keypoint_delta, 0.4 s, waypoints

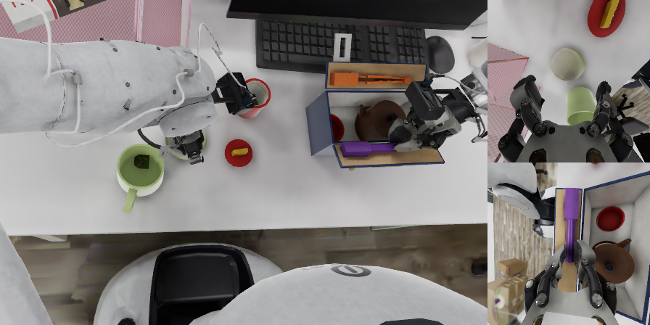R 474 716 214, -59 70 -40, -13 41 90, 15. L 78 781 227, 15 99 7, 38 1 -92, 102. Camera 851, 23 95 22, 97 -24 0

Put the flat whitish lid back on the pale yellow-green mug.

R500500500499502504501498496 L504508505501500504503501495
